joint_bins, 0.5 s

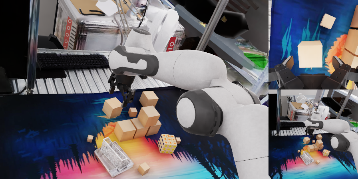R joints -1 59 -1 -60 2 120 27, 776 -13 90, 0 2 -100, -96 -26 -1, 85. Camera -23 490 822, 67 -48 -57, -38 -88 29

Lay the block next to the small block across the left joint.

128 131 128 133 128 125 128 254
